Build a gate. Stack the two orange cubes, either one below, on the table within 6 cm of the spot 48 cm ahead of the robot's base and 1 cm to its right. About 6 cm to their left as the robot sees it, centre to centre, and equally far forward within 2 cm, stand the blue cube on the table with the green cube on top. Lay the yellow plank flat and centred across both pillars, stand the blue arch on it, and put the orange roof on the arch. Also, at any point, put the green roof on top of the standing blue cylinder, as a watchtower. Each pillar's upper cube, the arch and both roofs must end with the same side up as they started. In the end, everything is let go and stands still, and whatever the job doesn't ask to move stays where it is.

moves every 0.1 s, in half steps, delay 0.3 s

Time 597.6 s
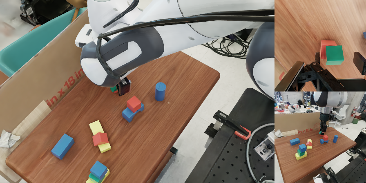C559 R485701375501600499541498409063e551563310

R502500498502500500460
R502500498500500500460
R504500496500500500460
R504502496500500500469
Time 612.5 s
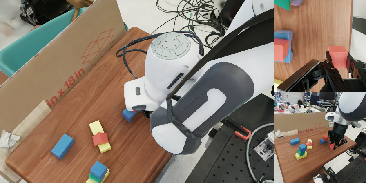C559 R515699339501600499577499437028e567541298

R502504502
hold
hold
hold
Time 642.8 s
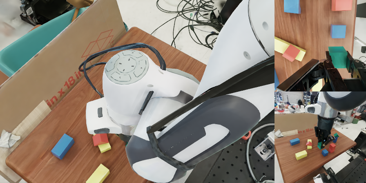C559 R503691327502600501577499436028e567538292

R502502496
R498500494
R498500494
R498500494
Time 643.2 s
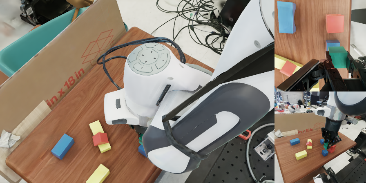C559 R506692328502600501577499436028e568538293

R498500494
R500500496
hold
hold
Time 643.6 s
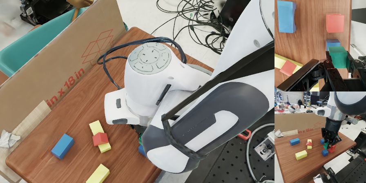C559 R505693328501600500577499436028e568538293

hold
hold
R500516500
R502534498500498502490
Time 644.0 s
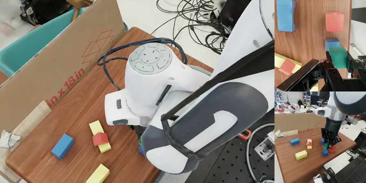C559 R505693327501600500577499437028e568538293

R502544498
R502550500
R500540502
R496526504
R494514506
R492506505
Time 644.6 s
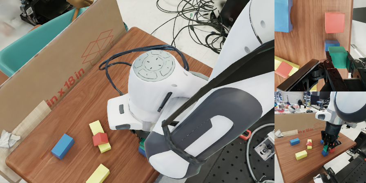C559 R506698327500600500578500437028e566540294

R491504507
R491504507
R492504505
R494506504
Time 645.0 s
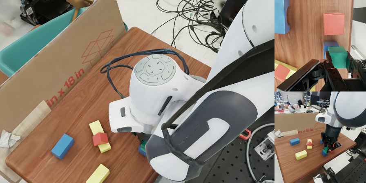C559 R507699327500600500578500437028e564541295

R498506502500498498523
R500504500500498498523
R502502500500500498523
R502498500500500498515
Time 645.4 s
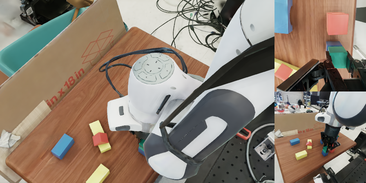C559 R505700327500600500578500437032e564542296

R502498500500500498506
hold
R504498498
R504498498
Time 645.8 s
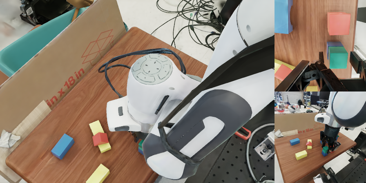C559 R505700328500600500578500438051e563542296

hold
hold
hold
hold
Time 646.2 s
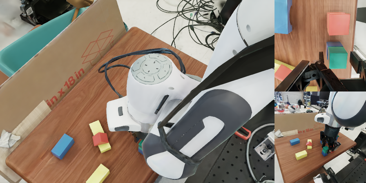C559 R506700327500600499578499438051e564542296

R510464495
R521434489500500496500
R496404494500514496500
R472386500500530498500
R425418511502556500512
